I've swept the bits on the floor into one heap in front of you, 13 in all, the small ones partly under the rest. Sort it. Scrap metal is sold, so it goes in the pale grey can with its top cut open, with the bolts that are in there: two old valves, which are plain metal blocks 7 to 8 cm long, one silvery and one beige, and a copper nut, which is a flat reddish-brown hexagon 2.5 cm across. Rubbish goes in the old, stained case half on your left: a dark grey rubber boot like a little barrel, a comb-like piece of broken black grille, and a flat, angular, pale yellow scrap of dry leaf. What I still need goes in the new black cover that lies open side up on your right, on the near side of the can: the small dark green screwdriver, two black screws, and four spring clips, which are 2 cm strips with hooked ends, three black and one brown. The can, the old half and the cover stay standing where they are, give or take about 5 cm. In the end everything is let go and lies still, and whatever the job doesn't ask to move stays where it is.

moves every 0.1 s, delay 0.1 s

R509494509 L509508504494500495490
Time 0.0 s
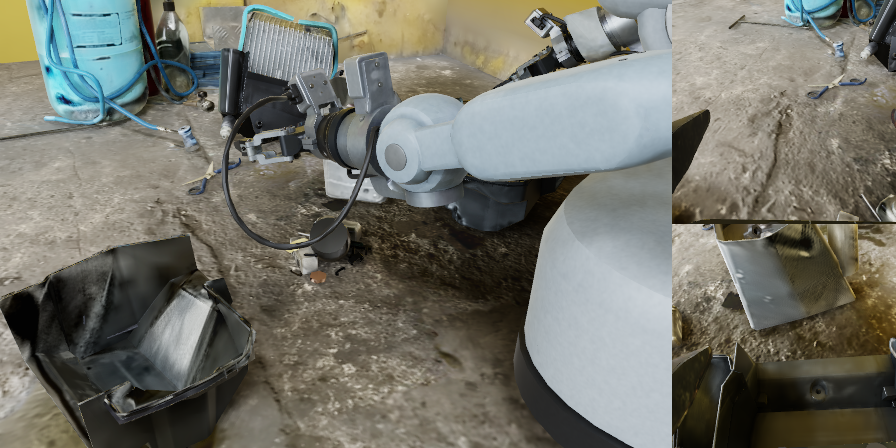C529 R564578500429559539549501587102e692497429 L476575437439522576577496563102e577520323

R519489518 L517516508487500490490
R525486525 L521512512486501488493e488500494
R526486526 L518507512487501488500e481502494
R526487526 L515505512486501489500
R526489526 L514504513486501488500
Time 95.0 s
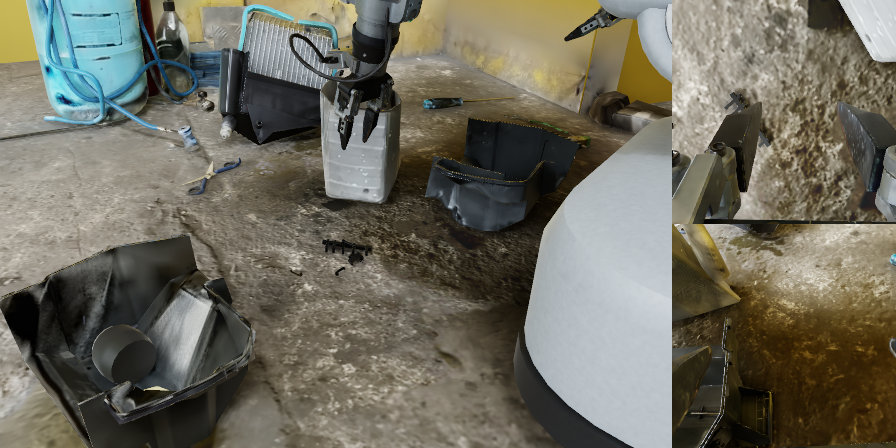C529 R610563543429559539549501587102e704477442 L508593473485596522572495569045e478487387

L496526474498494500500
L496528474497495500500
L497526479498496500500
L496520484499496500500
L497518488
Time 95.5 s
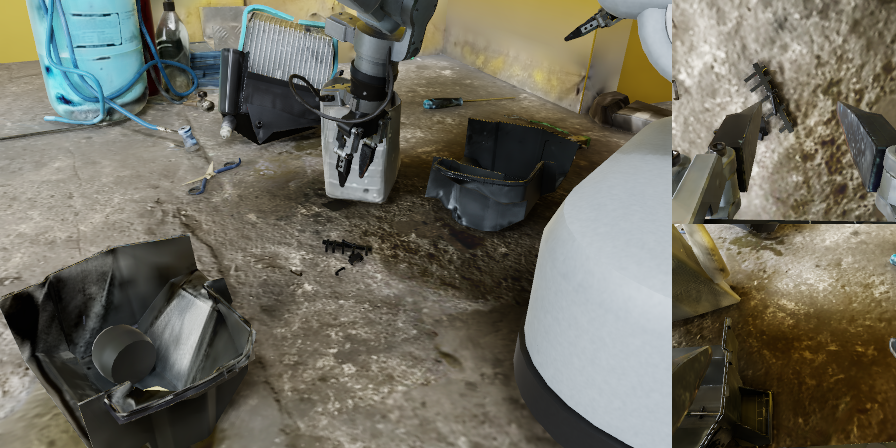C529 R610563543429559539549501587102e704477442 L506604463484597519566497575045e480492382

L498515492e505510494
L499514493e505510495
L500511494499499500500
L498508496
L498507498
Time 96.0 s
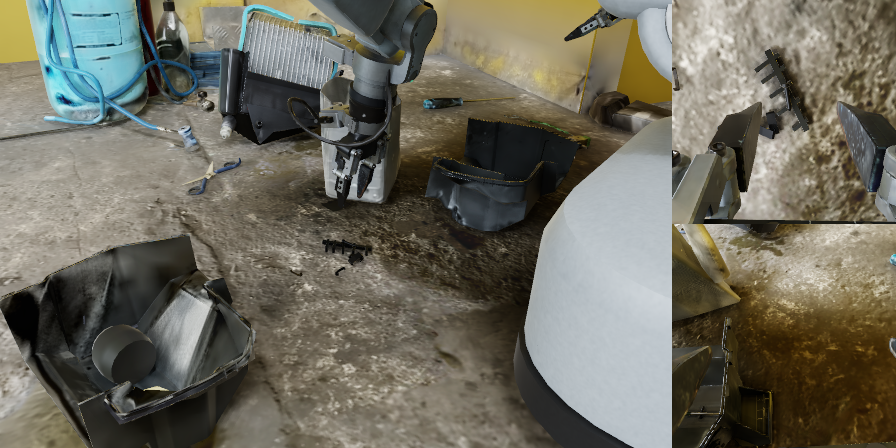C529 R610563543429559539549501587102e704477442 L506610460483597517565498576045e481496380

L500508498
L500507497
L500506497
L500505499
L500503499
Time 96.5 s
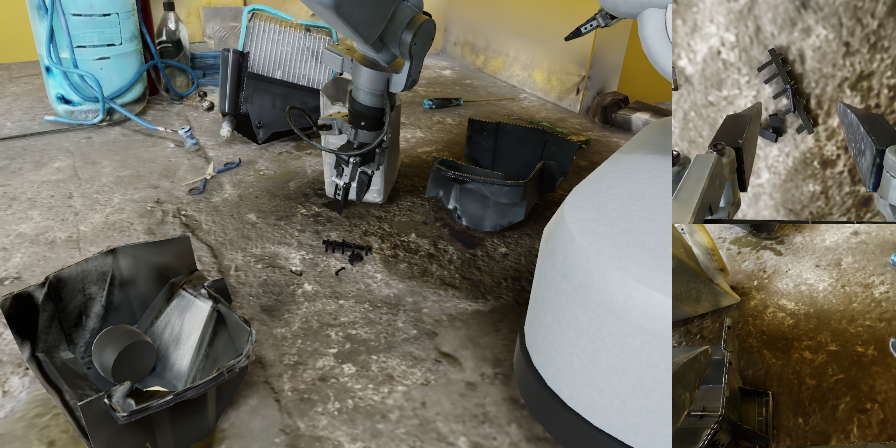C529 R610563543429559539549501587102e704477442 L505612460483597517564497576045e482497380

L501502499
hold
hold
L501512498495495494472
L501522497492491489472
L496516500495493493480
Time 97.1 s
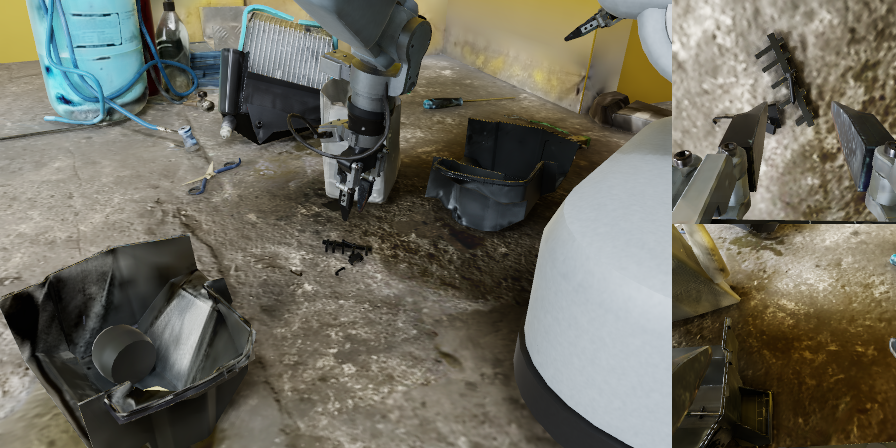C529 R610563543429559539549501587102e704477442 L507616459491599511560497580023e483498382

L494514499496495496494
L500515499497496496500
L499515500497497496500
L499512498497497497500
L499509500498497498500
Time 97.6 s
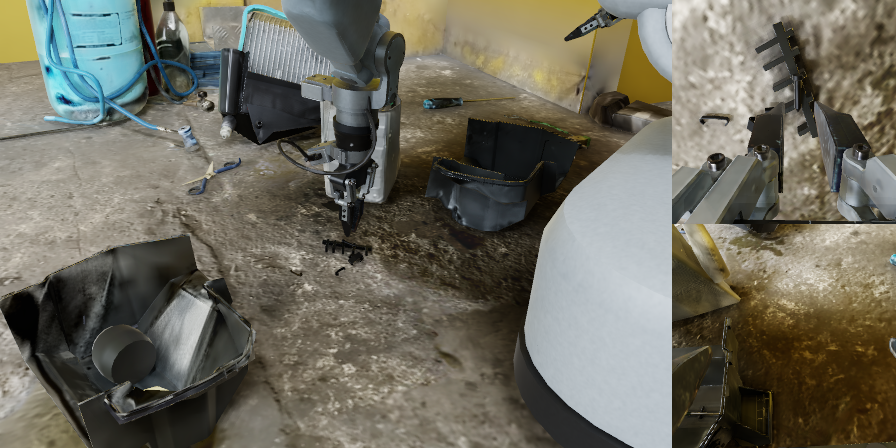C529 R610563543429559539549501587102e704477442 L506623458496600505555498584018e486501385

L500508501499498498500
L500506500
L500505500
L501506500
L501507501
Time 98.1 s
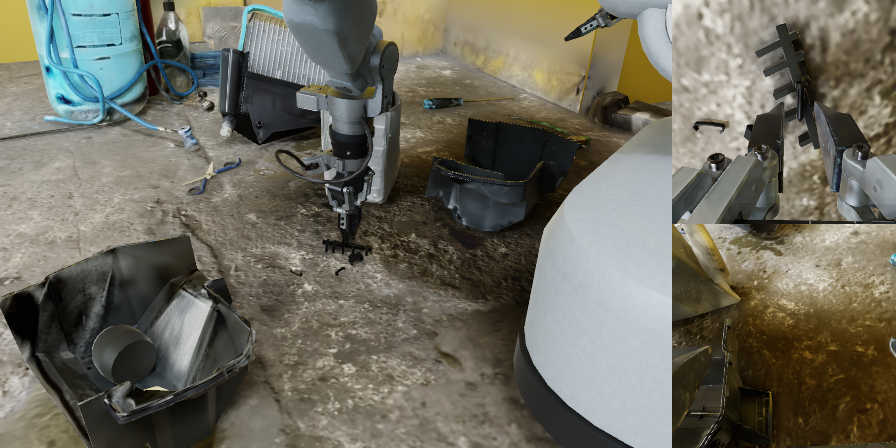C529 R610563543429559539549501587102e704477442 L506626459498600504553498585018e488503387

L500504500e504506499
Le503504498
hold
hold
hold
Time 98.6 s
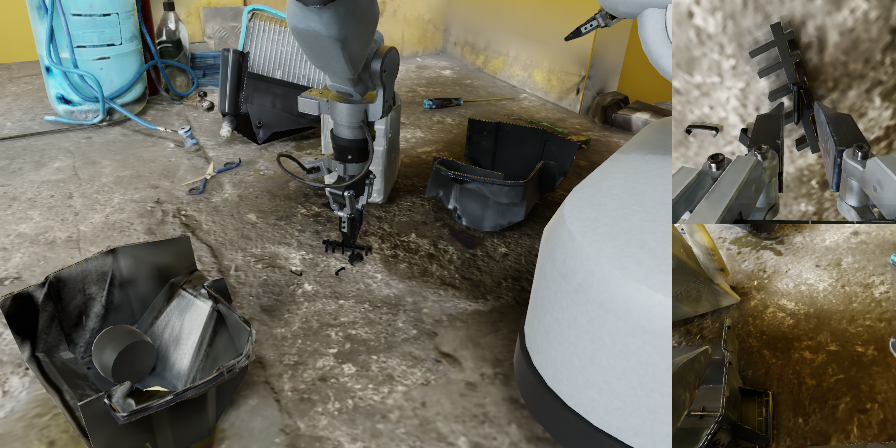C529 R610563543429559539549501587102e704477442 L506627459498600504553498585018e489504387

L499500499499500499482
L499500499499500499482
L498500500500500500489
hold
hold
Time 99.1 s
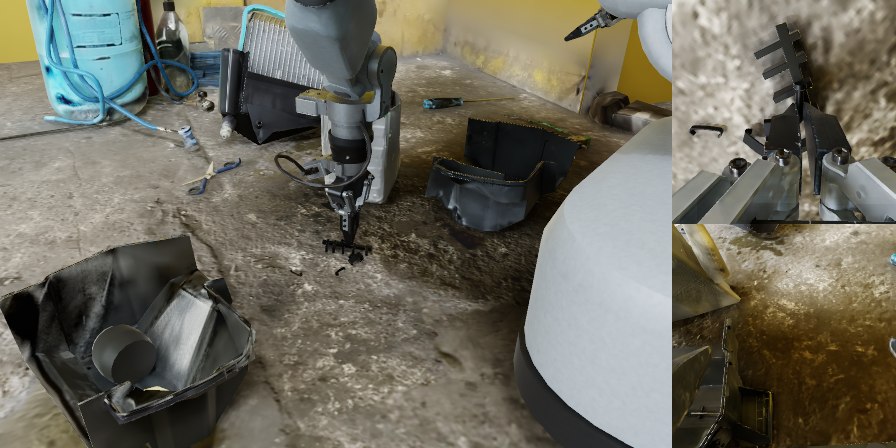C529 R610563543429559539549501587102e704477442 L506627458499600503553498585005e488504387

hold
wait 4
L502485501
L503471502
L514458510503505500496
L526452516504510500496
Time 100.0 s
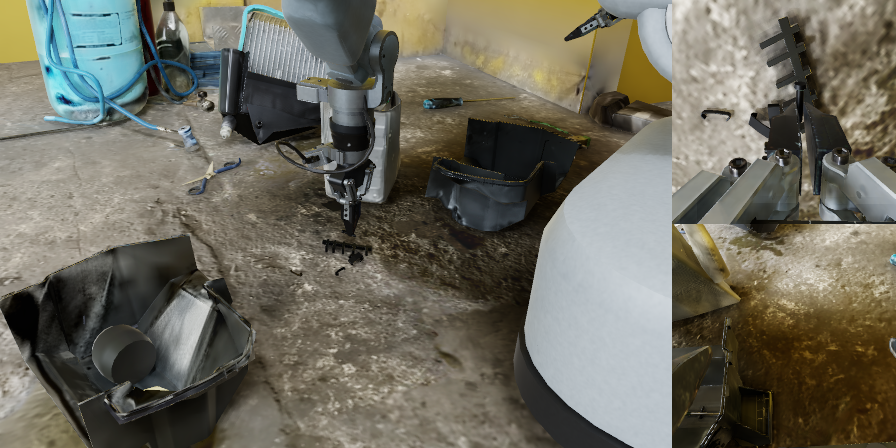C529 R610563543429559539549501587102e704477442 L507618459498600503555498584005e486501385

L533459517506516501496
L532467517507519501496e497496498
L529476510506520501496e498498497
L528479511506519501496
L527482512506519501496
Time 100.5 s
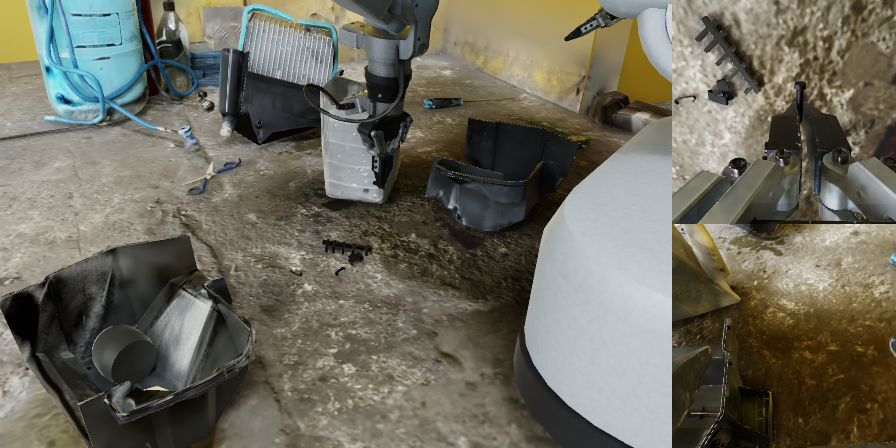C529 R610563543429559539549501587102e704477442 L521603466499599515578492562005e483497385

L525484511506519501496
L526486511506519501496
L526487511506519501496
L526488511505519501496
L525489510505519502496e495484518
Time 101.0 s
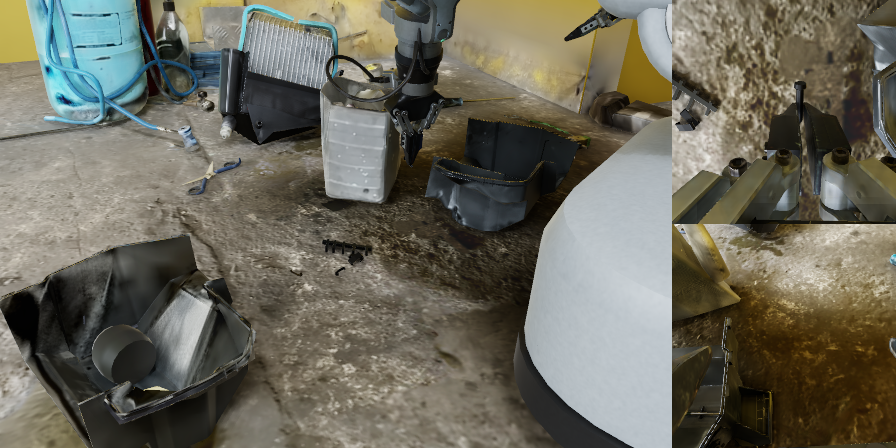C529 R610563543429559539549501587102e704477442 L530597471503597524593489535005e482494388

L525490512506519502496e495481521
L524491512506519502496
L525494511506519502496
L527495511506519502496
L528498511505519502496e502481529
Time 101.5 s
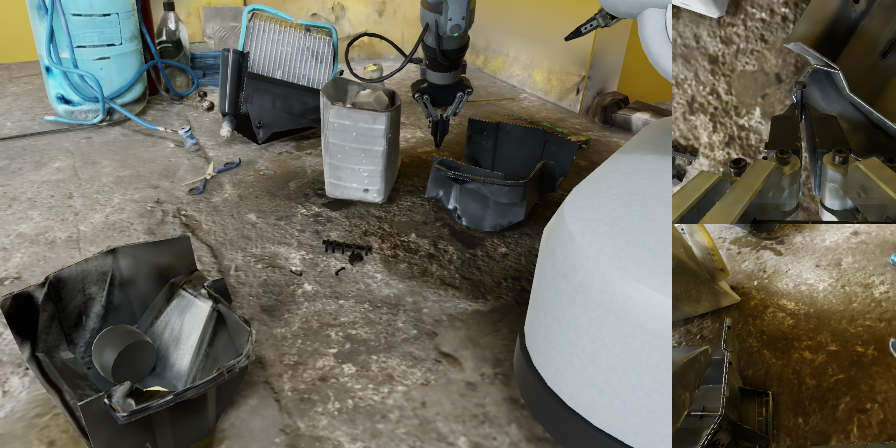C529 R610563543429559539549501587102e704477442 L543592478510594534599490498005e481487398

L528499513505519502496e504479533
L526502517506519503496
L526507516506518502496
L528513516505517501496
L525516516504515502496
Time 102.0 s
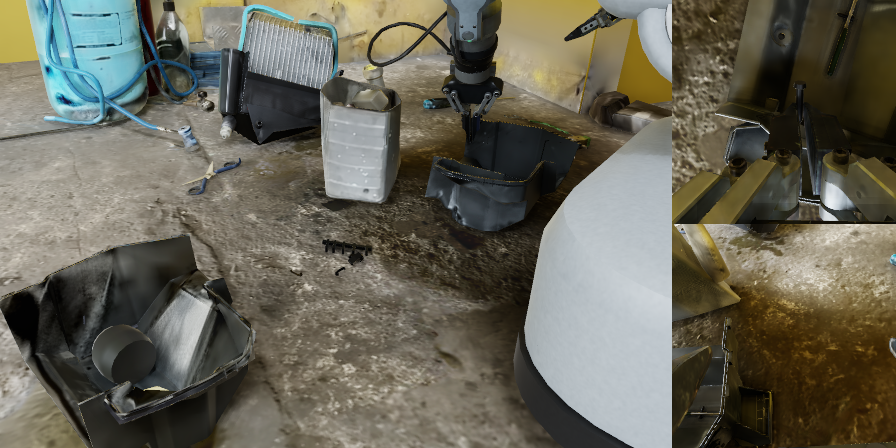C529 R610563543429559539549501587102e704477442 L558594486520590538593494464005e486483411

L522521516503510502496
L521526514502506501496
L517531511
L514533511
L510535510e522530501
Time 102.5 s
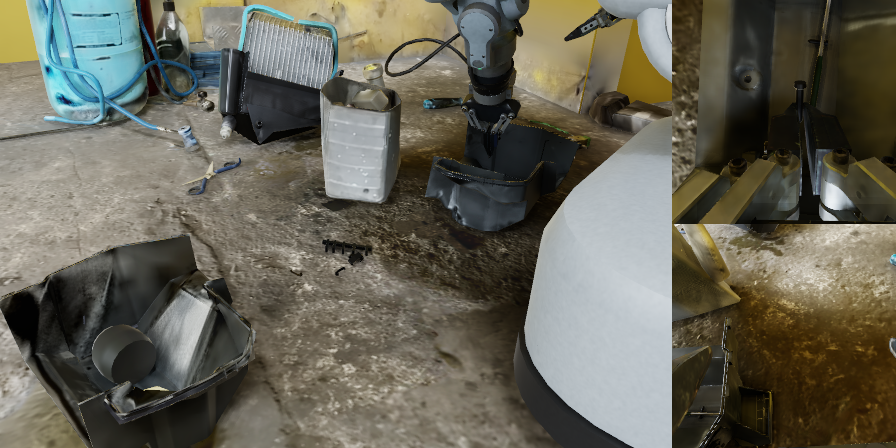C529 R610563543429559539549501587102e704477442 L567604493523589539589497454005e494488419

L507533508e520536491
L504524504
L504518502
L503516502
L503517500
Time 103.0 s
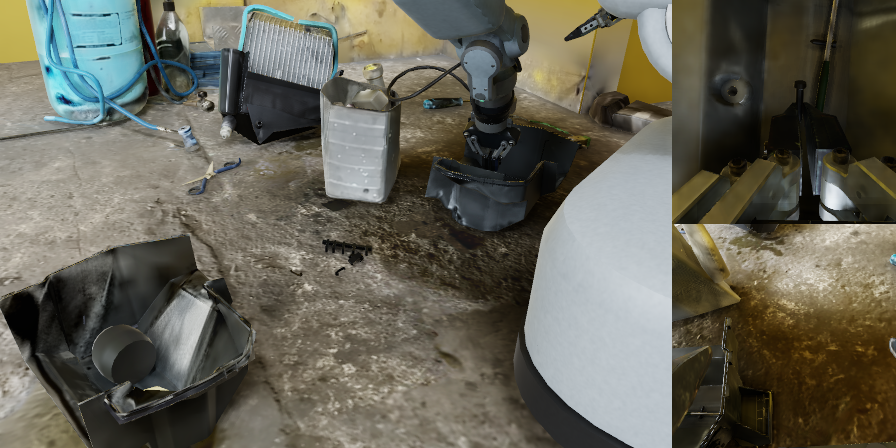C529 R610563543429559539549501587102e704477442 L569617496523589539589498454005e503501416

L503514501
L502511501
L502507500
L502506500
L502507500
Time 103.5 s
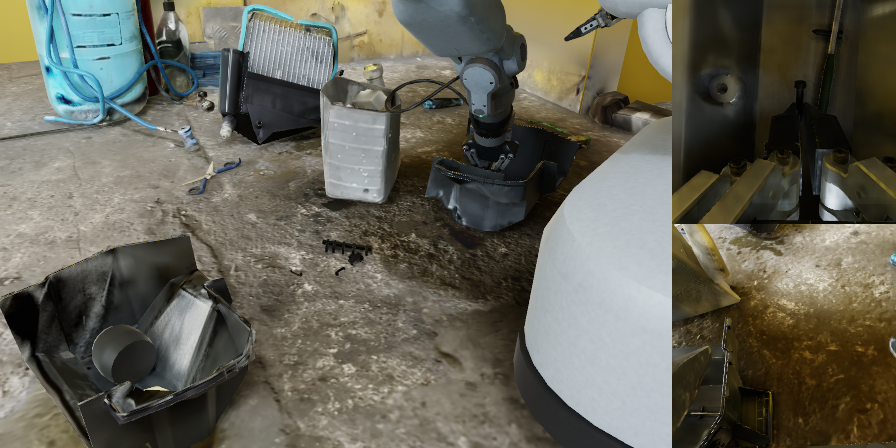C529 R610563543429559539549501587102e704477442 L569622497522589539589498454005e506507413

L502508499
L502508500
L502505500
L503503500
L502501500
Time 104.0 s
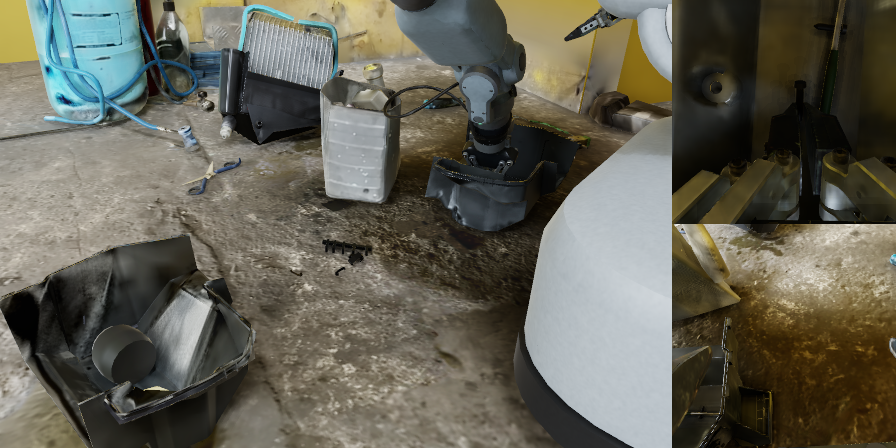C529 R610563543429559539549501587102e704477442 L569625497523589539589497454005e508509412

hold
hold
hold
hold
hold
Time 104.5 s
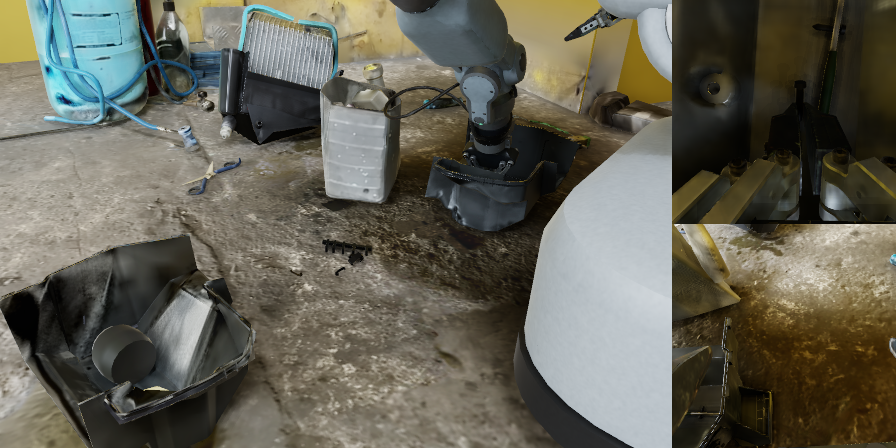C529 R610563543429559539549501587102e704477442 L570625497523589539589497454005e508510412

L500500500500500500525
L500500500500500500525
L500500500500500500520
L500500500500500500506
hold
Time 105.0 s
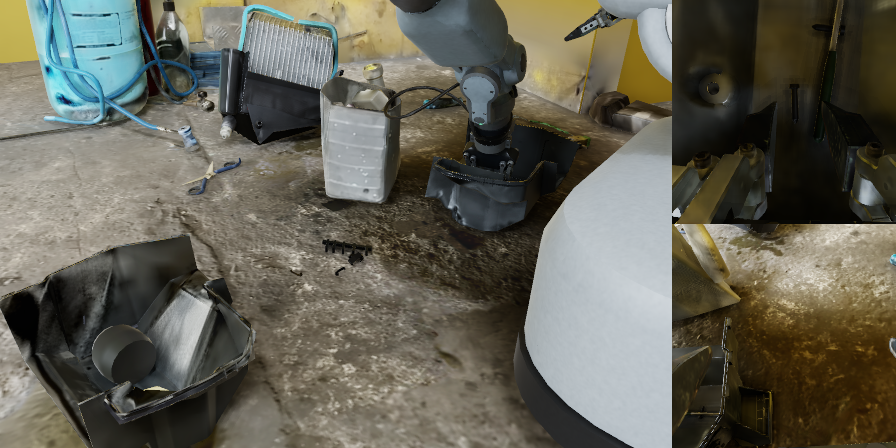C529 R610563543429559539549501587102e704477442 L570625497523589539589497454028e508510411

hold
hold
L500486500
L500471500
L496453497
L492444492
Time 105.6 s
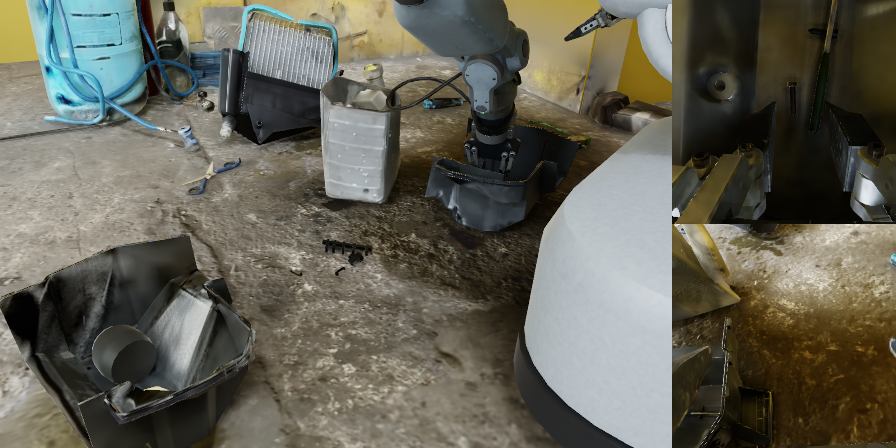C529 R610563543429559539549501587102e704477442 L569616495522590538589497455028e503507409

L484444486500494499500
L480446484499487498500e470485475
L479460483499483498500e478490476
L478471486499482499500
L480482486499481498500
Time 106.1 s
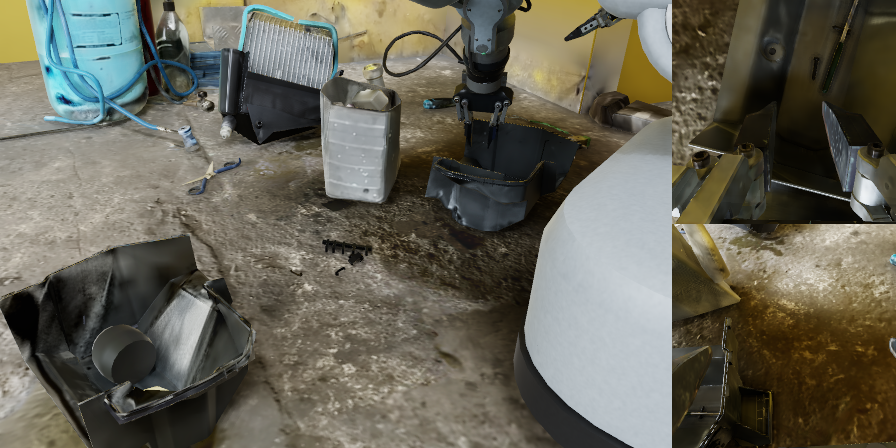C529 R610563543429559539549501587102e704477442 L557595487513591540597496477028e491502399

L481487486499481497500e491497484
L481492486498481497500e490492491
L476493488498482500500
L477497488498482499500
L481498488498481498500e496499490
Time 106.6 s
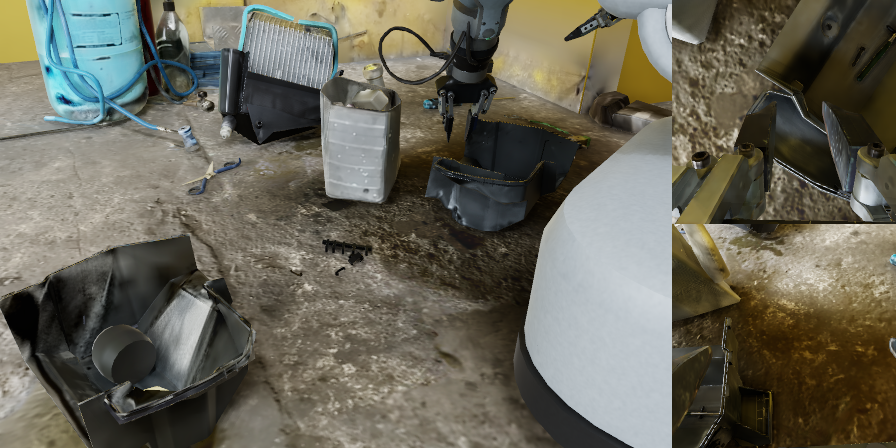C529 R610563543429559539549501587102e704477442 L547591480503592539599492511028e488502391

L480501488498480498500e497499493
L479501490498482499500
L478503488497481499500
L480504489497480499500
L481505489498480499500
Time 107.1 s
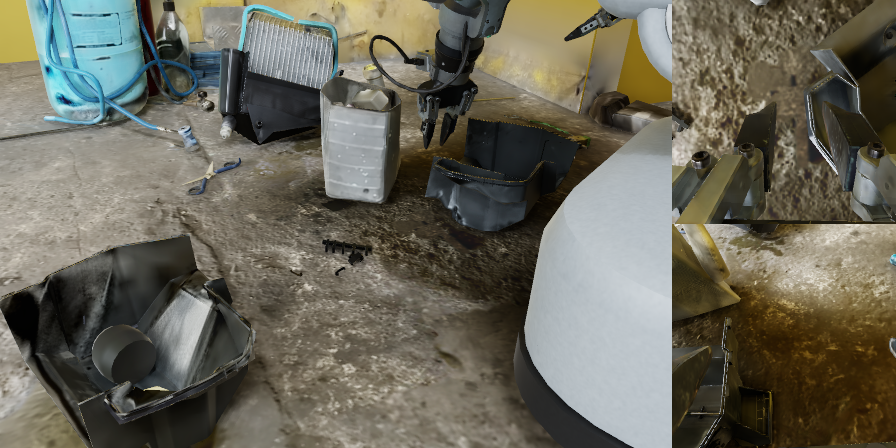C529 R610563543429559539549501587102e704477442 L538592475492594534589492545028e488504386

L480506489498481499500
L480508488497481498500
L479508489497480498500
L478509489498479499500
L478510489498480499500
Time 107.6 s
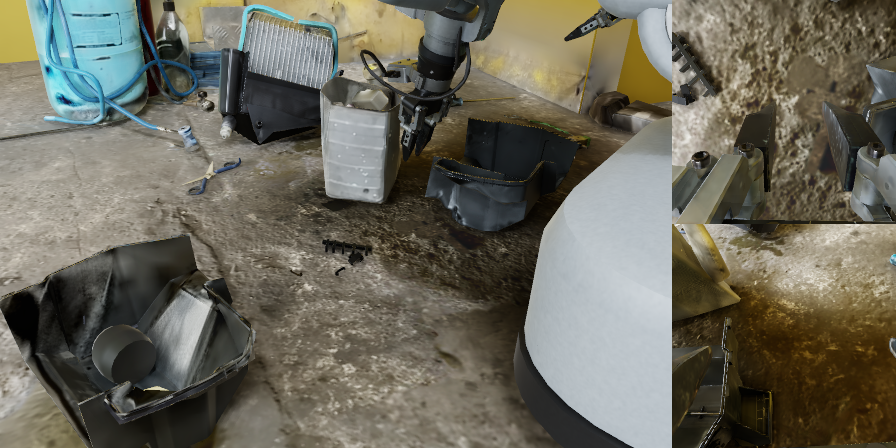C529 R610563543429559539549501587102e704477442 L529595470483595526568492573028e491508381

L478512488497480498500
L477512488497480499500
L476514488497480499500
L476515487497480498500e500500499
L473517487497479499500e498499499
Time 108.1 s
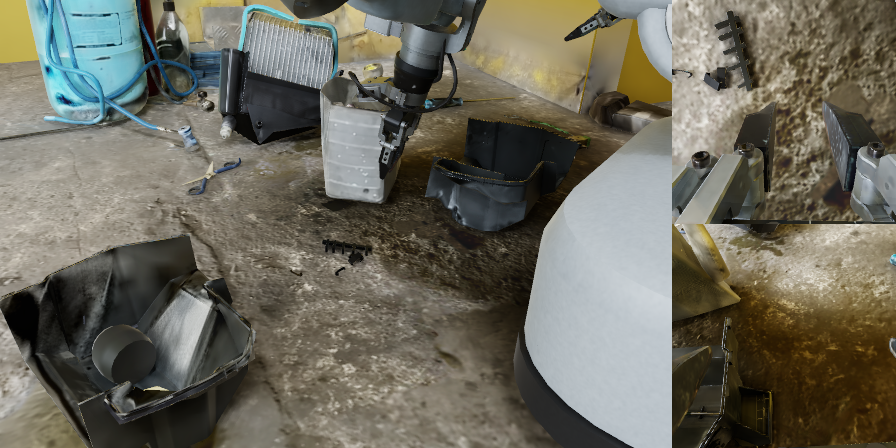C529 R610563543429559539549501587102e704477442 L519601465479597515539494592028e493511379

L470517488497481500500
L481511492498488500500
L486511493499491500500
L488512493499492499500
L487513492499492499500e496496501
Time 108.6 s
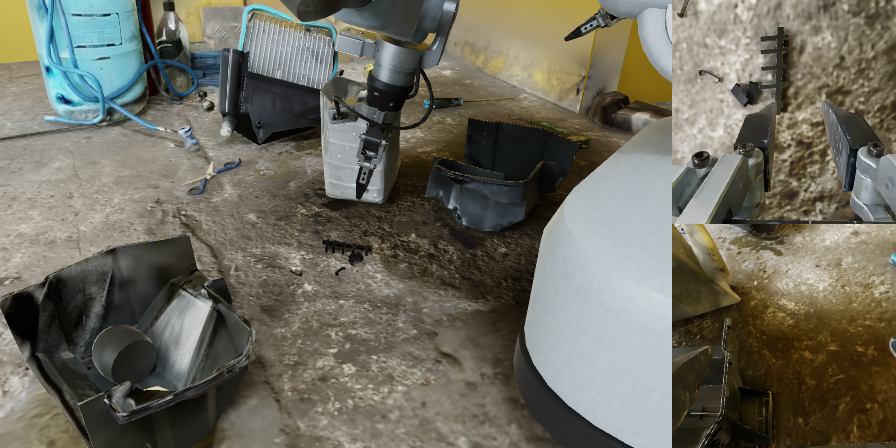C529 R610563543429559539549501587102e704477442 L510608462477597507518497598028e493511378

L488510494499493500500e494494503
L489505496499497501500
L493504497
L496505498
L495507496
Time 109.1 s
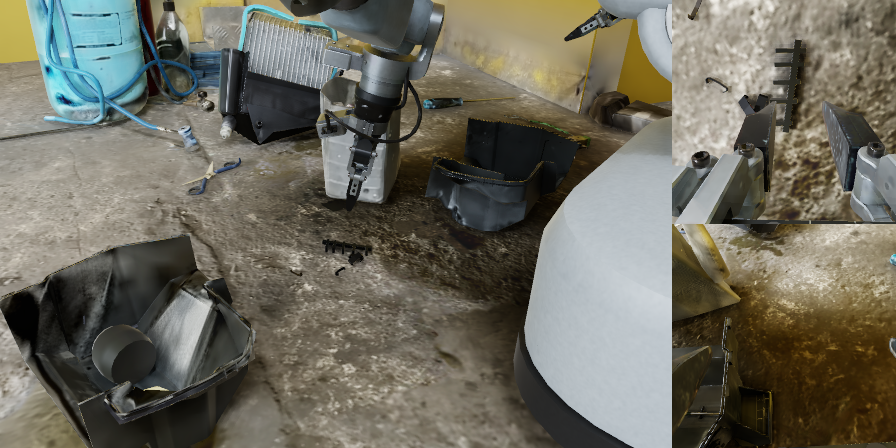C529 R610563543429559539549501587102e704477442 L506611461477597506512497599028e492510379

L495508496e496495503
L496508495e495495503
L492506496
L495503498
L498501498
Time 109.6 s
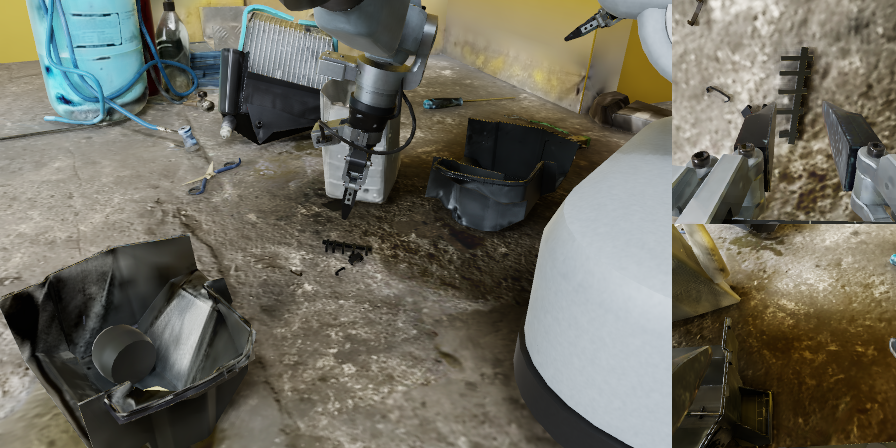C529 R610563543429559539549501587102e704477442 L505614459477597506512497599028e491509379

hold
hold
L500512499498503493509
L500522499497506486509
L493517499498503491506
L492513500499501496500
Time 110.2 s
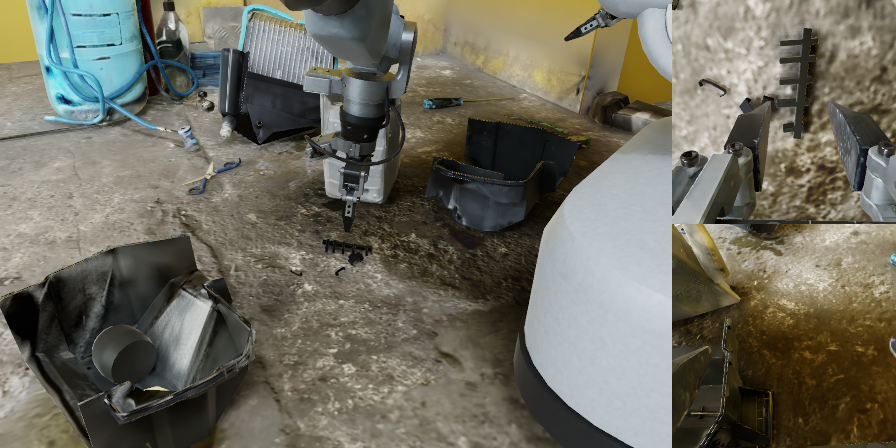C529 R610563543429559539549501587102e704477442 L504620458490599503517498599036e492509379

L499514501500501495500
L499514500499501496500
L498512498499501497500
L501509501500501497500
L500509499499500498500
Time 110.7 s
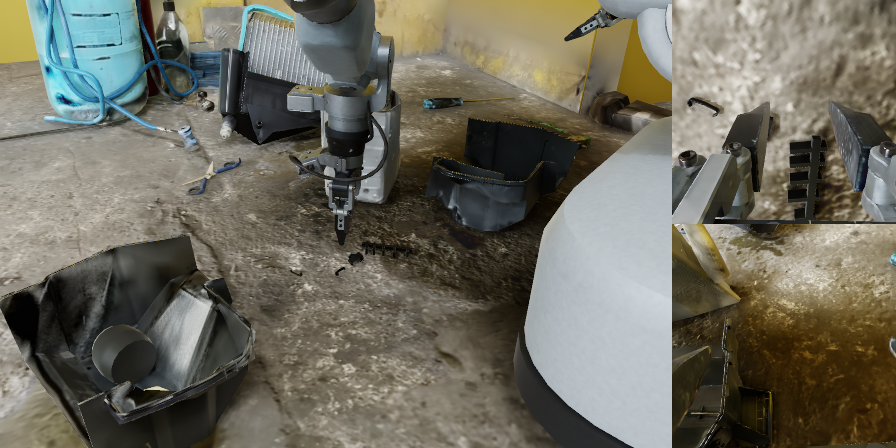C529 R610563543429559539549501587102e704477442 L504626459496600503520497598036e493510381

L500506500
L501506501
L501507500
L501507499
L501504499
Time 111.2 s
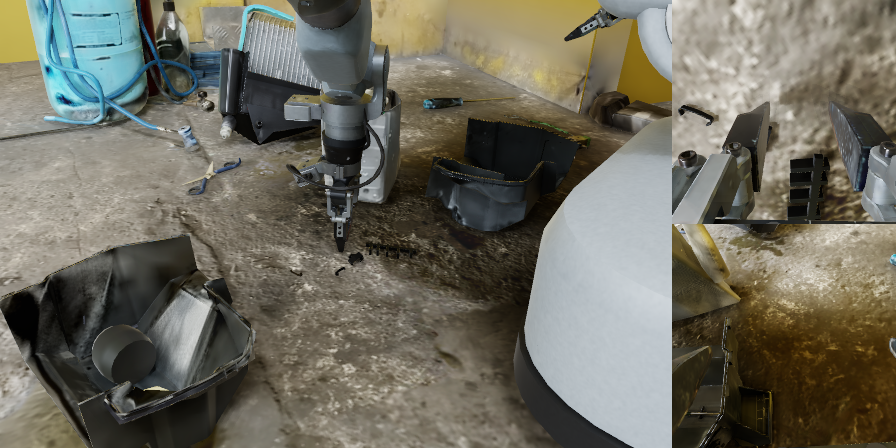C529 R610563543429559539549501587102e704477442 L504629459497600503519498598036e494511382

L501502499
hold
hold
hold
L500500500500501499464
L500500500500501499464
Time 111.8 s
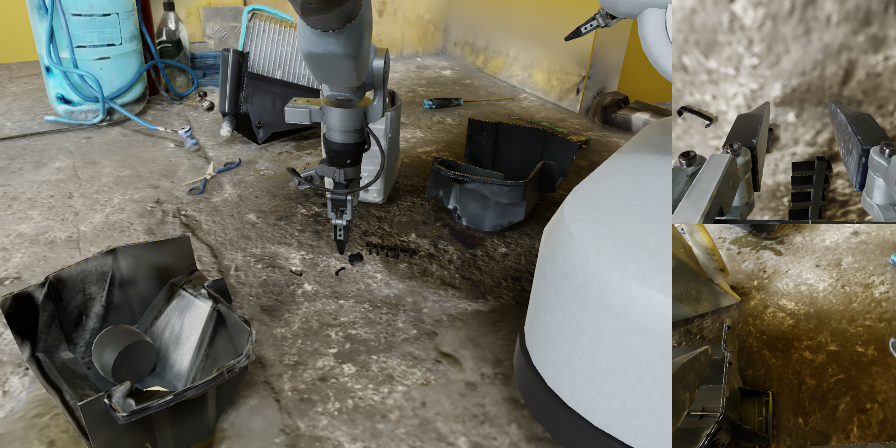C529 R610563543429559539549501587102e704477442 L504629459498600503520498598025e494511383

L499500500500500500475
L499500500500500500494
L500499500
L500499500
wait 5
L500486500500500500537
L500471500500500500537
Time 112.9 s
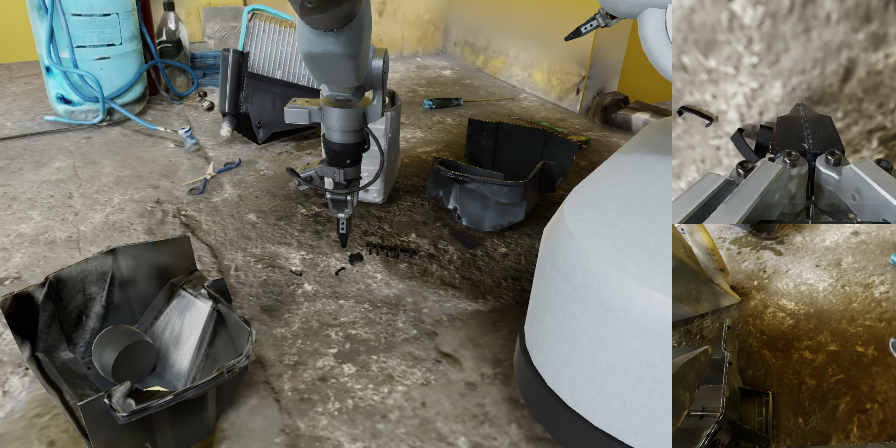C529 R610563543429559539549501587102e704477442 L505628458498600502520499598006e494511382

L517465502502497506530
L535467503504495511511
L546481501503498508500
L534493498502500505500
L519498498501499504500
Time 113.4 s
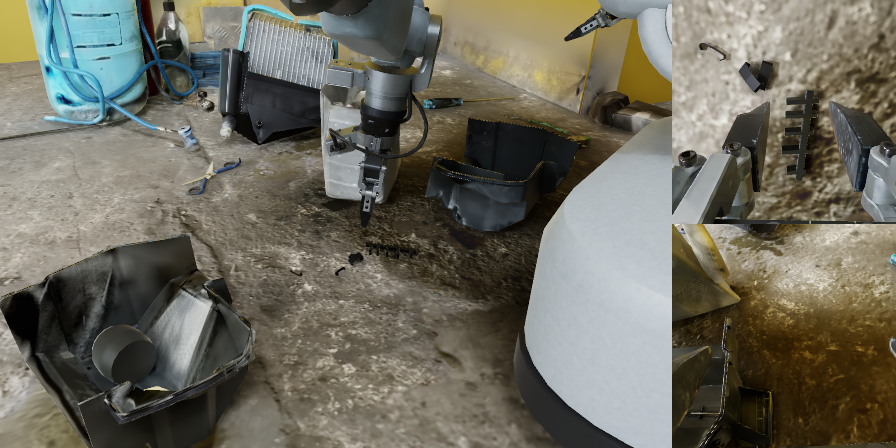C529 R610563543429559539549501587102e704477442 L515616458484599505515498599036e493510379

L515499498500499503500
L514499500501499503500
L511500500501499503500
L509501498
L508500499
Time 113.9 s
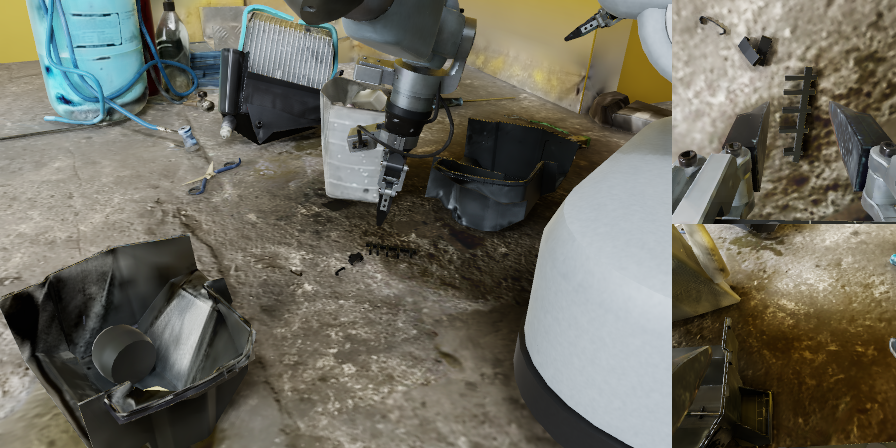C529 R610563543429559539549501587102e704477442 L520615457479598505513498599036e495512381

L508498499500499501500e498497507
L509498500500499502500e498496509
L506498502
L502499502
hold
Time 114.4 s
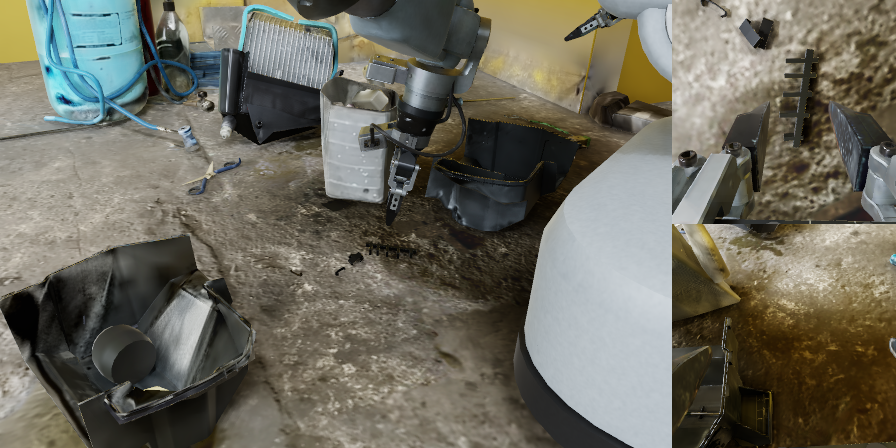C529 R610563543429559539549501587102e704477442 L523615457477597505512498599036e494511383

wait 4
L500512500499503492500
L501522500498505486500
L493519497498502490500
L495516497499500495500
L501515498499501495500
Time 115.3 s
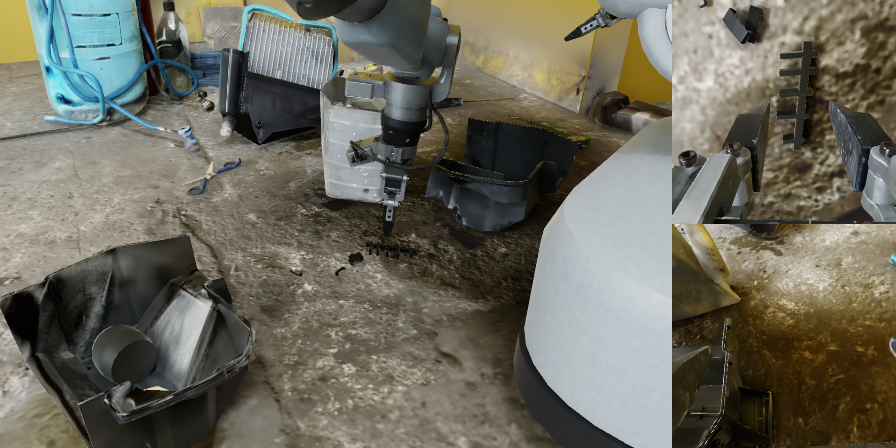C529 R610563543429559539549501587102e704477442 L522621458491599504517497598036e494511381

L501515498499501496500
L500512499499500497500
L501510499499500497500
L501509499
L501508499500500498500
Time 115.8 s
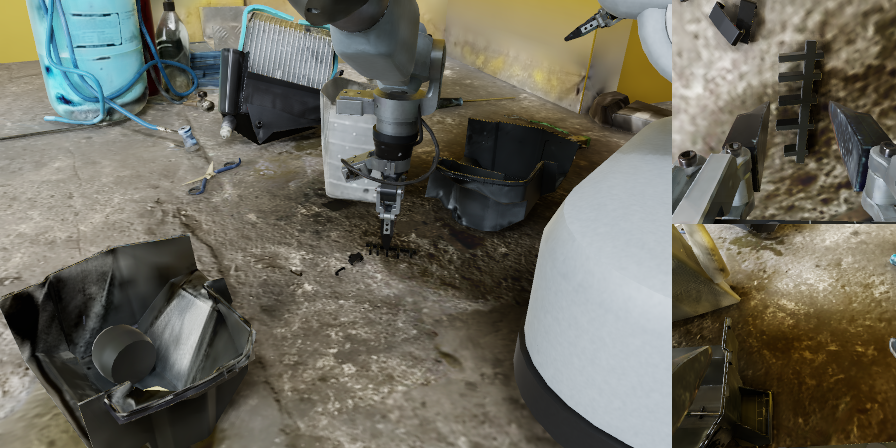C529 R610563543429559539549501587102e704477442 L522626457496600503519498598036e496513382

L502508499
L501508499
L502506499
L502503499
L502502499
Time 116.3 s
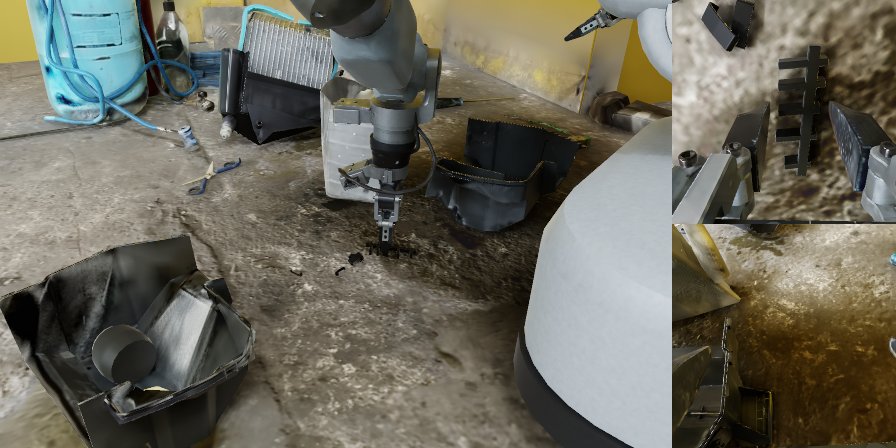C529 R610563543429559539549501587102e704477442 L522629457497600503519498598036e497513382

L502501499
L502501499
hold
hold
hold
L500500500500500500464
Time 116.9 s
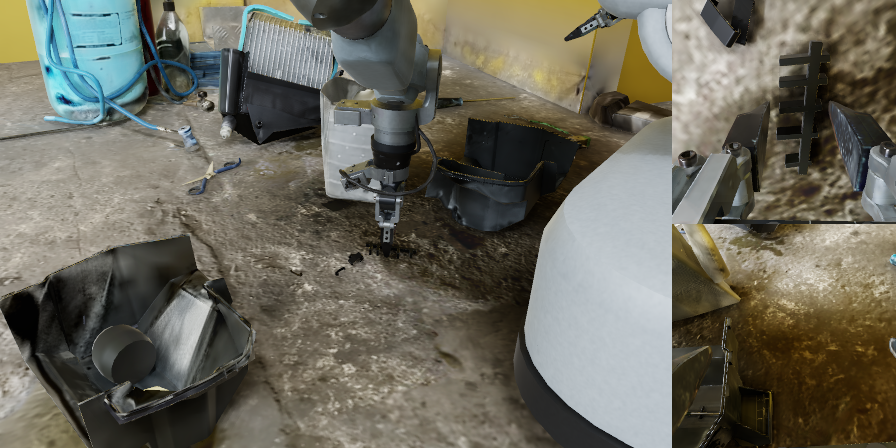C529 R610563543429559539549501587102e704477442 L522629457497600503519498598036e497514382

L500500500500500500464
L500500500500500500475
L500500500500500500477
L500500500500500500477
L500500500500500500477
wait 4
L499486499
L498472498
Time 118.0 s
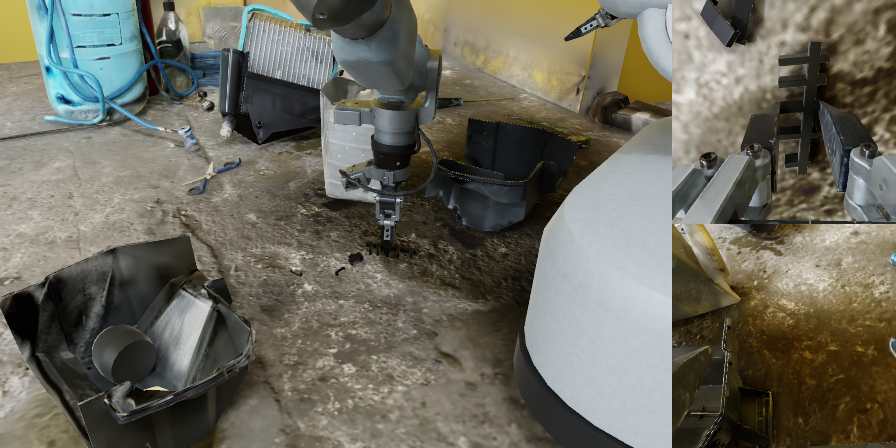C529 R610563543429559539549501587102e704477442 L523628456497600503519498598023e496513381

L489457492
L482450486501502500490
L474453476501504500490
L473458474501507500490e479475461
L475469473501506500490e484478465
